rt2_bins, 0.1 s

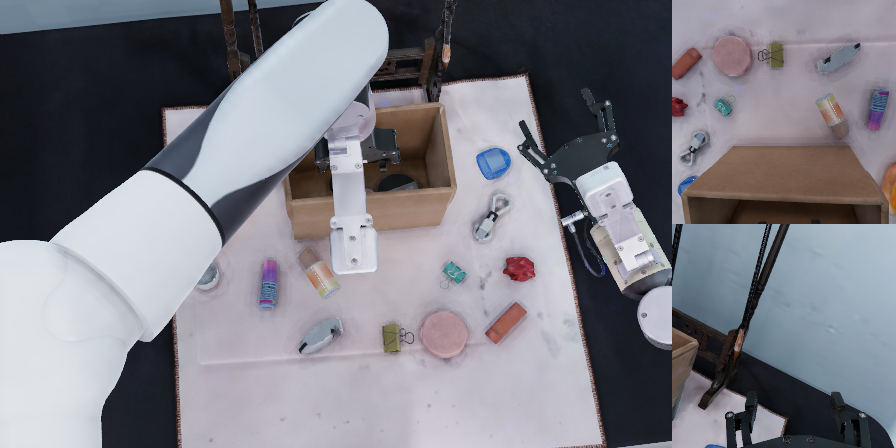R 604 -225 147, 95 31 -3, 30 -88 38, 69. L 556 5 147, 9 -12 -99, -3 99 -13, 42. Camera 170 48 999, 35 -1 -94, -4 -100 0

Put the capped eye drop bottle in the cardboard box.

0 128 128 128 128 128 128 0 121 135 132 130 129 127 101
